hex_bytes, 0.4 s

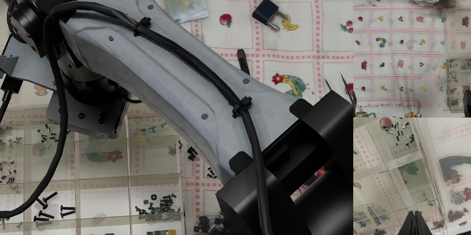R -77 730 277, 0 100 0, 27 0 96, 3. L -340 531 248, -3 89 45, 100 2 4, 98. Camera 825, 0 94 35, 100 0 0

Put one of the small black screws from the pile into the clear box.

A0F7BD8228058155EFFE2800800800800800800000
